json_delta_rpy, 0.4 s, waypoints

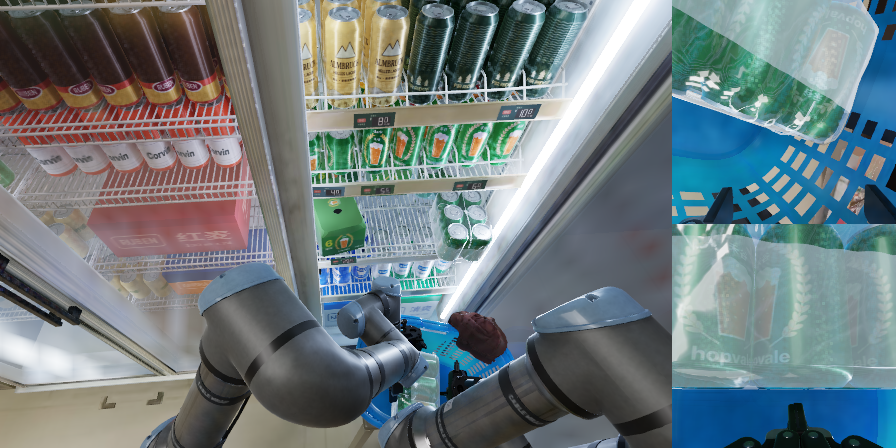R 284 -314 -212, 19 35 -92, 98 -17 14, 0. L 283 -138 -153, -64 -3 -77, -74 -27 62, 87. Camera 73 2 890, 60 0 -80, -1 -100 0

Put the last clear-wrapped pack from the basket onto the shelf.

{"right": {"position": {"x": -0.1, "y": 0.1, "z": 0.1}}, "left": {"position": {"x": -0.4, "y": -1.0, "z": -6.3}, "rotation": {"roll": 0.0, "pitch": 0.0, "yaw": -0.1}}}
